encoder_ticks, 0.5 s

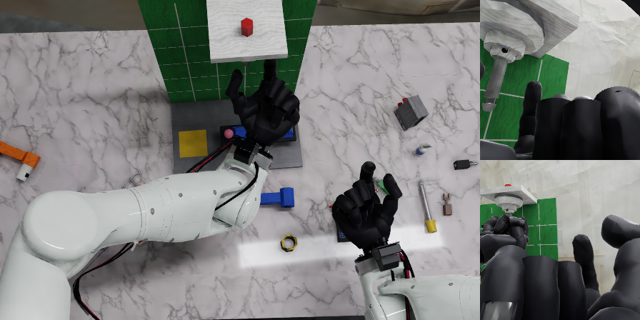R joints -4 -32 -66 -118 -162 -31 76, 395 -269 283, 68 -39 63, -67 -67 31, 19, tips -12 -143 195, -2 -162 187, -30 -137 94, -13 -136 82, 2 -128 80. L joints 18 -85 30 -70 154 -29 -60, 564 -59 349, 53 37 76, 58 -82 0, 49, tips -45 136 191, -33 189 187, -29 139 85, -18 136 76, 1 130 70. Camera 165 -24 1124, 29 0 -96, -2 -100 0
1998,1684,1294,710,208,1696,2913,19,-12,-143,195,-2,-162,187,-30,-137,94,-13,-136,82,2,-128,80,2252,1083,2395,1246,3796,1723,1370,49,-45,136,191,-33,189,187,-29,139,85,-18,136,76,1,130,70

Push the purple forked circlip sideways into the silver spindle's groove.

1998,1684,1294,710,208,1696,2913,22,-12,-143,194,-2,-162,187,-30,-137,94,-13,-136,82,2,-128,80,2235,1145,2384,1106,3765,1704,1387,53,-45,136,191,-33,189,187,-29,139,85,-18,136,76,1,130,70
